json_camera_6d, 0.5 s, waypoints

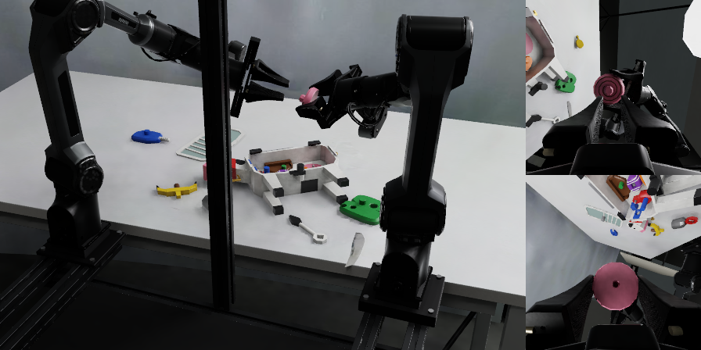R 92 -142 1328, -75 6 65, -44 69 -57, 57. L 32 -166 1328, 96 28 4, 26 -81 -53, 23. Camera 740, 0 -87 -49
{"right": {"position": [0.092, -0.142, 1.328], "rotation": [0.488, 0.717, 0.498, -0.438, 0.695, -0.570], "gripper": 0.057}, "left": {"position": [0.032, -0.166, 1.328], "rotation": [0.117, -0.520, 0.846, 0.261, -0.806, -0.532], "gripper": 0.023}}

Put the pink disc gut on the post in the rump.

{"right": {"position": [0.092, -0.142, 1.328], "rotation": [0.488, 0.717, 0.498, -0.440, 0.695, -0.569], "gripper": 0.015}, "left": {"position": [0.069, -0.151, 1.333], "rotation": [0.118, -0.520, 0.846, 0.260, -0.806, -0.531], "gripper": 0.024}}
